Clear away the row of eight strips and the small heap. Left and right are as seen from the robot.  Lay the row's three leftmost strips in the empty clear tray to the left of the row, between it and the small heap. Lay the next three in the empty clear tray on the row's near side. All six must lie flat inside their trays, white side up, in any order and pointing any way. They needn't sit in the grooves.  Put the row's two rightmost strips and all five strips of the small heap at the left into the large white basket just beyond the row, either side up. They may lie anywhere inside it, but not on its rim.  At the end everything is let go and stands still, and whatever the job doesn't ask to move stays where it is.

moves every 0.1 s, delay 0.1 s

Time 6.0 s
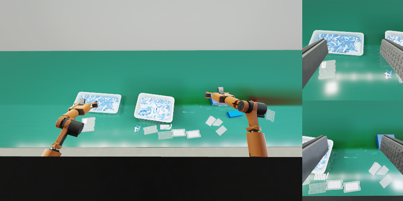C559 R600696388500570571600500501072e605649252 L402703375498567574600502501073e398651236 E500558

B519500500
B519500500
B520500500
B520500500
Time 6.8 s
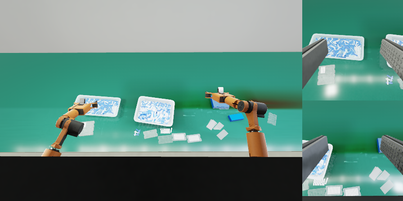C558 R600695388500570571600500500072e604647252 L402702375498567574600502501073e397649236 E500558

B520500500
B519500500
B519500500
B519500500
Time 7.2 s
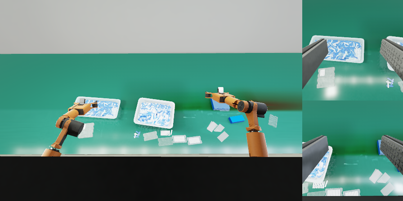C558 R599692385500570571600500500072e604645249 L401699373498567574600502501073e397647234 E500558

B520500500
B520500500
B520500500
B520500500
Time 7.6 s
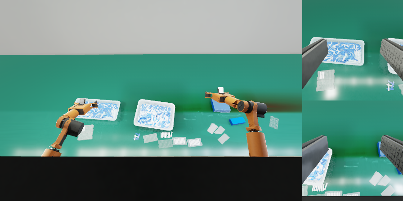C558 R603690386501570571600500499072e606643249 L405697375499567574600502500073e399645236 E500558

B520500500
B520500500
B520500500
B519500500
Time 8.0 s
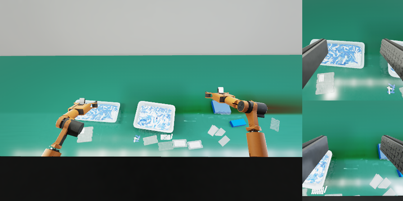C557 R592694387501570571600500499072e595647251 L394701377499567574600502499073e387649238 E500558

B519500500
B519500500
B520500500
B520500500
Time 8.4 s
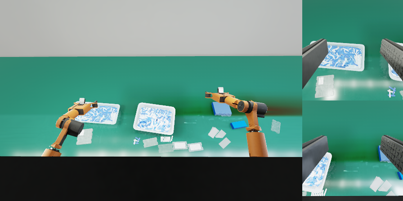C558 R600695390501570571600500499072e603647254 L402702379499567574600502500073e396649240 E500558

B520500500
B520500500
B520500500
B520500500
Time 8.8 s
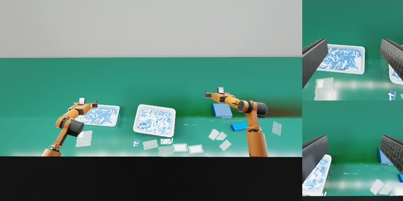C557 R598692392500570571600500500072e603645256 L401699379498567574600502501073e396647240 E500558

B520500500
B519500500
B519500500
B519500500
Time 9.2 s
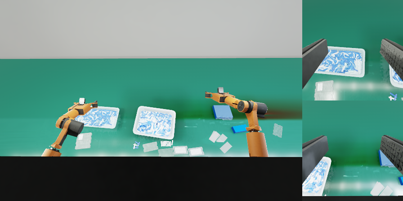C558 R597695388500570571600500500072e601648252 L400702376498567574600502500073e395650237 E500558

B520500500
B520500500
B520500500
B520500500
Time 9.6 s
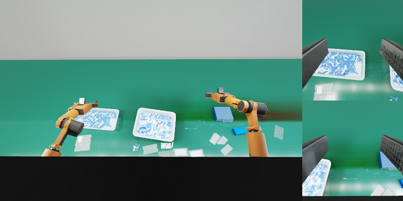C558 R599691390500570571600500500072e603643254 L401698378499567574600502500073e396645239 E500558

B520500500
B520500500
B515500500
B510500500
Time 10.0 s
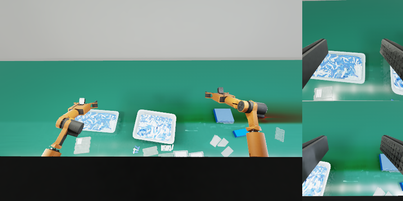C558 R601695392500570571600500501072e606647255 L403702378498567574600502501073e399649239 E500558

hold
hold
hold
hold
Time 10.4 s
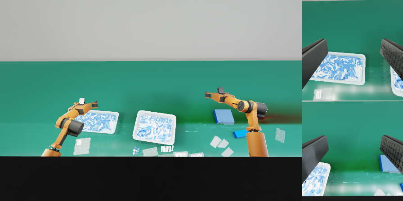C558 R601695391500570571600500501072e606647255 L403702377498567574600502501073e399649239 E500558

hold
R497502497 L502506499498500500500
R495506495498500500500 L505511498496501500500
R494508494 L506512498495501501500
R493507495498500500500 L506512498495501501500
R494507494 L505511499496501501500
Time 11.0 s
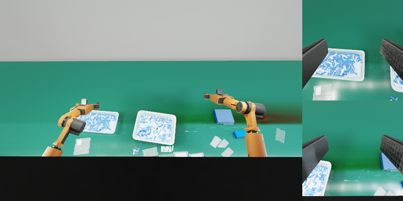C558 R599698389500572570600500501072e605648254 L406707376498572569600503500073e400649241 E500558

R495506495498500500500 L506511499496501501500
R494507494497500500496 L506511498496501500495
R493508494 L506511498495501500495
R492509494498499500500 L506512498495501501500
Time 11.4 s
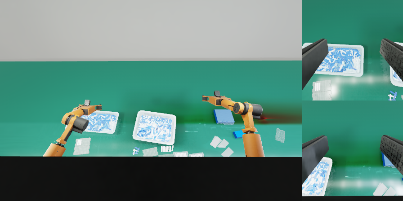C558 R597700387500574568600500501071e603648253 L408711376499576565600503498071e400649244 E500558

R492509493 L506512499496501501500
R493508493498500500500 L506511499496501501500
R493509493497500500500 L506511498495501500500
R493508494497500500500 L506512498495501500500
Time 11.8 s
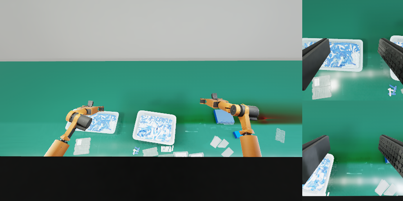C558 R594704384499576565600500501069e601648252 L411717375499580560600504497068e401649248 E500558

R494506495 L505509499497501501500
R494506495498500500500 L505509499497501501500
R493508494 L505511498495501501500
R493508493498500500500 L506511499495501500500
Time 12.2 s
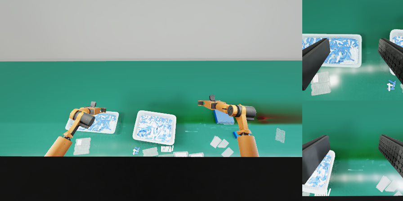C558 R591707381499578563600500501069e599648252 L413722374499585553600505495068e402648252 E500558

R493509493 L506511499496501500500
R493508494498500500500 L506511498496501501500
R493508493497500500500 L506511498495501501500
R493508493497500500500 L506512499495501501500
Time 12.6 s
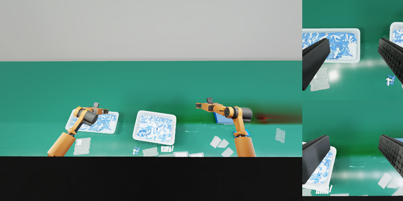C558 R588711378499580560600500501069e598649251 L416727373499588548600505493068e404648256 E500558

R494507495 L505509499497501500500
R494507495498499500494 L505508499497501500495
R493508494498499500494 L505511498496501501495
R493508494498500500495 L506511499495501501500
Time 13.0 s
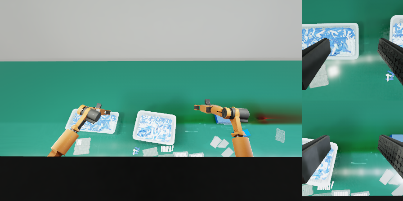C558 R585714376499582558600500502065e596649251 L418731372499590543599505491066e405647261 E500558

R493508493 L506511499495501500500
R492508493498500500500 L507511499496501500500
R492509493497500500500 L506511498496501501500
R493508494497500500500 L506511499495501501500
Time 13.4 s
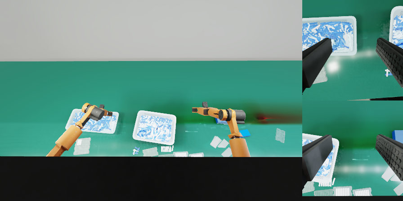C558 R582718373499583555600500502062e594649250 L421737371499593536599505489064e407645266 E500558

R495506496 L505509500496500500500
R494506495499500500500 L505508500497500500500
R493507493498500500500 L506510498496501501500
R493508493497499500500 L506511498495501501500
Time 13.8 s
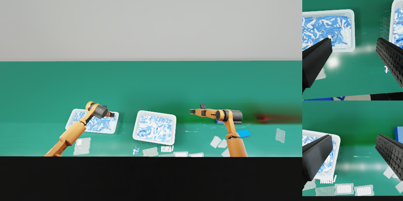C558 R580721371499585553600500502062e592649250 L423742370498595530599505488064e409643272 E500558

R493509494 L506511499496501500500
R493508494498500500500 L506511499496501500500
R492508493497500500500 L506511499495501501500
R493508493 L507511500496501501500
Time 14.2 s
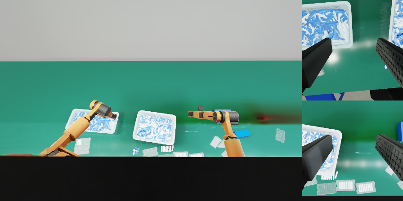C558 R576725367499587549600500502062e590649250 L426748369498598522599505486064e412640279 E500558

R495506496499500500500 L506508500497501500500
R494506495498500500495 L505508499496501500495e501490517
R493507494498500500495 L506510499496501501495e503487522
R493508494498500500500 L505510500496501501500
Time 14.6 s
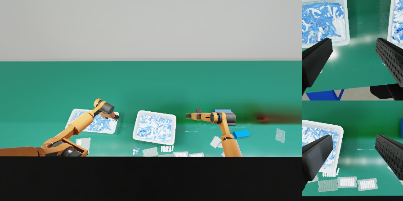C558 R574728365499588547600500502058e589649250 L428752368497599516599505484059e415635288 E500558

R493509493497500500500 L506511499495501500500
R493509493 L506511500496501501500
R493507494498500500500 L507510501496501501500
R493507494497500500500 L508509501496501500500
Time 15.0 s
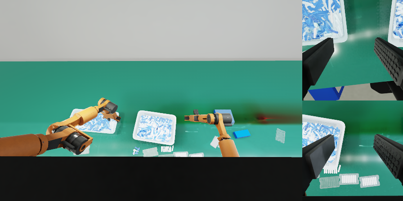C558 R571731362499590544600500502057e587649250 L431757367497599510598505482059e420628298 E500558

R494509495 L505509501497501500500
R494509495499500500500 L505511499496501501500
R493508494498500500500 L506510500496501501500
R493511493497500500500 L507513501495501500500
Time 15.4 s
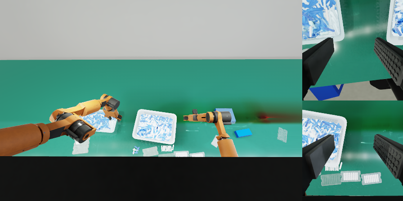C559 R561732354499591541600500503057e578653244 L426758361496600505598504481059e417623301 E500558

R493511493 L506514499494501500500
R493510493498500500500 L506514499494500501500
R493511493497499500500 L506514498496501501500
R496507496 L504510500496501501500
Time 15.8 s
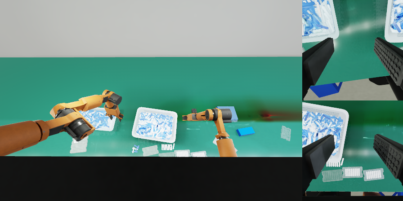C557 R557722356499593537600500502057e574649250 L429749366496600498598504479059e418616311 E500558

R496507497 L504510501495500501500
R495507497499500500500 L504510500496500501500
R495508495498500500494 L504511499496501501495
R493510494498500500494 L506513499495501500495
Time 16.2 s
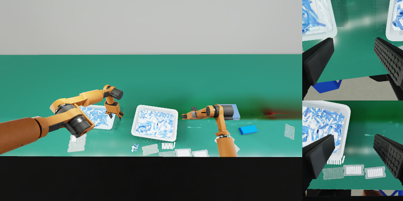C558 R562717349499593536600500502057e578651244 L436746360495600493597504478058e425615308 E500558

R493511493498500499500 L507514499495501500500
R493510494498500500500 L506513498497501500500
R495506497 L503509500495501501500
R496507496498500500500 L504510501495501501500
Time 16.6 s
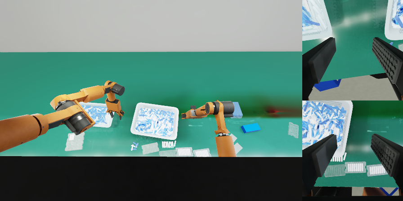C557 R560708351499594533600500503051e578650250 L440739363494599487597503477054e428610314 E500558

R494510494 L505512499
R496507497e503525508 L504509500496500501500
R496507497499500500500e504525510 L504510500495501501500
R496507496 L504510500495501501500
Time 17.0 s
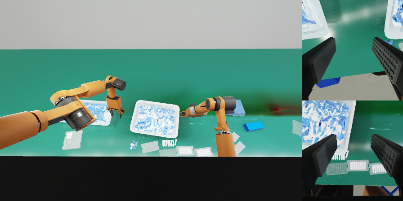C558 R556699347499595531600500502051e575646250 L440730361493598483597502475054e427604314 E500558

R495508495498500500500 L505511499497501500500
R496506497 L503508501496500501500
R495506497499500500500 L504509500495500501500
R494509495498500500500e501524511 L505512498497501500500
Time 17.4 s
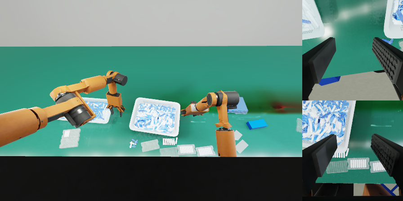C558 R553692345499596529600500502051e571646255 L439724361493597479597502475054e426602316 E500558

R496507496e504524514 L503509500496501501500
R497507497499499499500 L504509499
R497506498 L504507501496500500500
R496506497499500500500 L504509501495500500500
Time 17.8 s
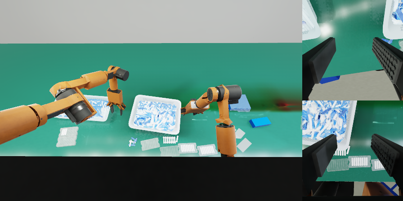C558 R551686346500596527600499502051e571647262 L442719364492596475596501473054e427600322 E500558

R494509495498500500500 L505512499498501500500
R496507496 L504509500495501501500
R496506497499500500500e503522516 L503508499497501501500
R497505498e505521518 L503507501496501501500
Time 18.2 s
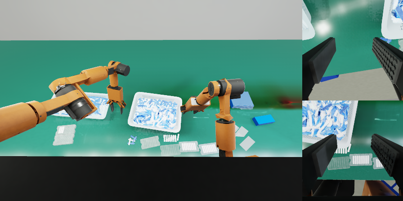C558 R551677343500597524600500502051e571644265 L445711362491595471596500472054e431596321 E500558

R498505498 L503507501496500501500
R495508496498500500495 L502505501497500501500
R493510494497500500495 L501503501
R492510494 L500502501
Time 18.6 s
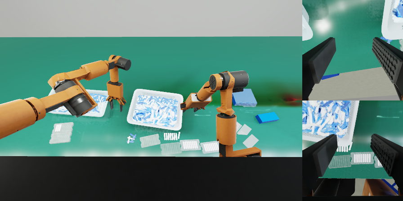C557 R546669342500598522600499501046e567640271 L443702363490594467596500470054e428590324 E500558

R492510493498500500500e505501496
R492510492497500500500e507498497
R493510493497499500500e504498495
R494508493
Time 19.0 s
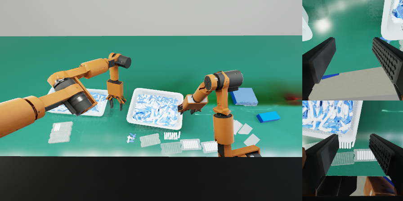C558 R547671340500598518600500504046e573640273 L447700362490594467596500472054e433589324 E500558

R494508494498500500500e502497494
R493510494497500500500
R493510494
R493510493498500500500e503497495
